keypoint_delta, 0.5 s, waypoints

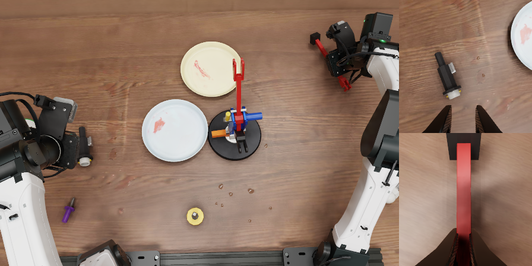R 366 879 521, -20 87 45, 91 -1 41, 10. L -292 704 226, 6 87 49, 98 4 -20, 20. Camera 917, -1 95 32, 100 1 0

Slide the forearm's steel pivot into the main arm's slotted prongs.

R417377331500460558471442559 L500500500496499501504500499
